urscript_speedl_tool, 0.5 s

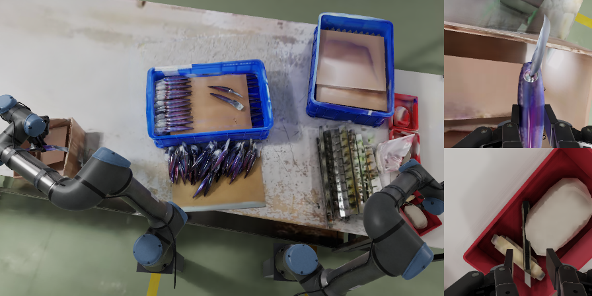R 907 1537 364, -1 100 0, -37 0 -93, 35. L -797 1408 579, 2 99 -16, 21 -16 -96, 27. Camera 1629, 0 93 38, 100 0 0

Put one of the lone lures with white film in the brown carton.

speedl(in_tool([0.000, 0.000, 0.000, 0.00, 0.00, 0.00]), a=5) # right
rq_move(153) # right
speedl(in_tool([-0.043, 0.040, 0.002, -0.02, -0.01, 0.01]), a=5) # left
rq_move(255) # left
